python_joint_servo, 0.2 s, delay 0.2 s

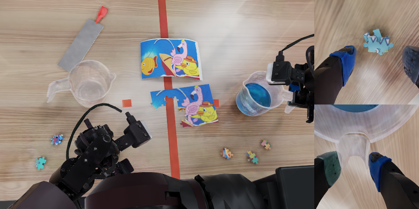R joints 51 57 -78 78 41 44 -41, 270 -259 96, -1 0 -100, 97 -23 -1, 25. L joints -1 -40 40 93 -15 -25 48, 156 149 17, 9 -18 -98, -88 -48 1, 43. Camera 2 199 853, 31 -18 -93, -6 -98 17
right.servo_j([0.885, 0.987, -1.365, 1.354, 0.709, 0.775, -0.720])
right.gripper.move(0.025)
left.servo_j([-0.012, -0.702, 0.696, 1.614, -0.266, -0.433, 0.832])
left.gripper.move(0.043)

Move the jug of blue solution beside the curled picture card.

right.servo_j([0.895, 0.996, -1.366, 1.360, 0.705, 0.769, -0.716])
right.gripper.move(0.000)
left.servo_j([-0.017, -0.702, 0.706, 1.614, -0.269, -0.428, 0.832])
